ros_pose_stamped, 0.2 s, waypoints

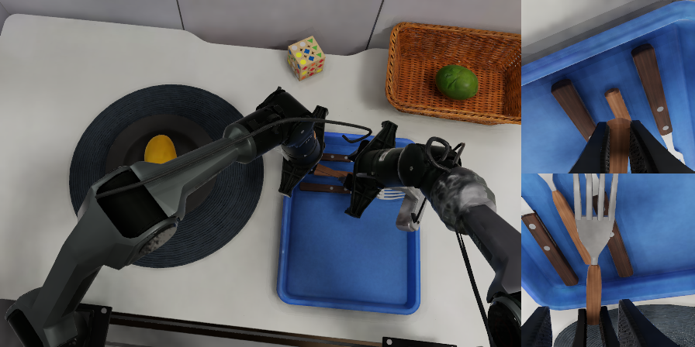R 314 -147 116, 25 31 -92, -94 31 -15, 35. L 337 -76 72, 7 -23 -97, 94 -32 15, 12. Camera 11 -20 956, 32 3 -95, 10 -99 0
right_pose: {position: {x: 0.3135, y: -0.1470, z: 0.1155}, orientation: {x: -0.587, y: 0.784, z: 0.052, w: 0.198}}
right_gripper: {position: 0.0354}
left_pose: {position: {x: 0.3373, y: -0.0758, z: 0.0724}, orientation: {x: 0.812, y: 0.570, z: -0.039, w: 0.118}}
left_gripper: {position: 0.0117}

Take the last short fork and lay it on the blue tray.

right_pose: {position: {x: 0.3136, y: -0.1470, z: 0.1155}, orientation: {x: -0.592, y: 0.780, z: 0.049, w: 0.197}}
right_gripper: {position: 0.0363}
left_pose: {position: {x: 0.3420, y: -0.0807, z: 0.0765}, orientation: {x: 0.808, y: 0.574, z: -0.043, w: 0.128}}
left_gripper: {position: 0.0000}
